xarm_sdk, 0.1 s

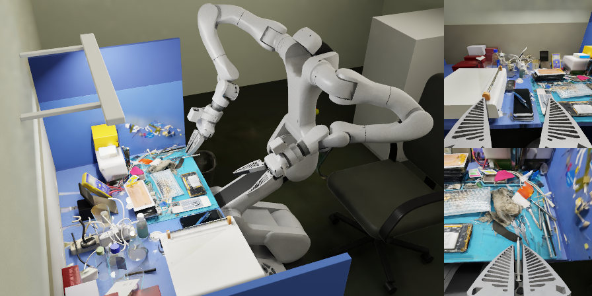R 435 -182 32, 53 -1 -85, -2 -100 0, 14. L 360 261 162, 92 0 -39, -1 -100 -1, 119. Camera 888 1482 1228, -28 -77 -56, -94 34 0
right.set_servo_cartesian([435.0, -181.9, 32.3, 179.8, -32.1, -0.9])
right.set_gripper_position(101)
left.set_servo_cartesian([359.6, 261.1, 161.9, -178.0, -67.0, -2.3])
left.set_gripper_position(841)

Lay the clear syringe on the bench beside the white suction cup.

right.set_servo_cartesian([434.0, -180.9, 27.2, 179.8, -31.9, -0.8])
right.set_gripper_position(100)
